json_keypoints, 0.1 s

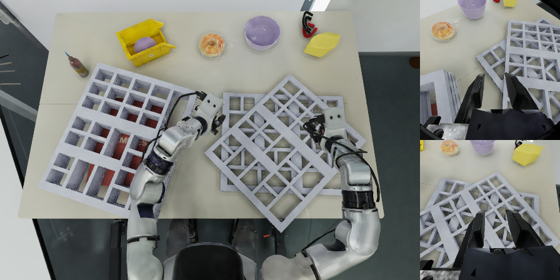R 398 -296 157, 74 15 -66, 20 -98 0, 34. L 434 -16 139, 58 -51 -64, -64 -77 3, 34. Camera 149 2 880, 26 1 -97, 1 -100 -1
{"right": {"points": [309.6, -313.4, 235.9, 393.0, -269.0, 157.2, 403.6, -322.1, 157.1]}, "left": {"points": [365.1, 44.7, 216.0, 417.0, -36.8, 139.9, 451.6, 4.7, 138.2]}}

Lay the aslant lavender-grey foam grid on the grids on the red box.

{"right": {"points": [312.1, -328.3, 271.1, 404.0, -297.0, 195.4, 406.1, -351.9, 195.3]}, "left": {"points": [358.1, 8.8, 194.5, 407.7, -75.0, 119.2, 444.8, -34.2, 118.4]}}
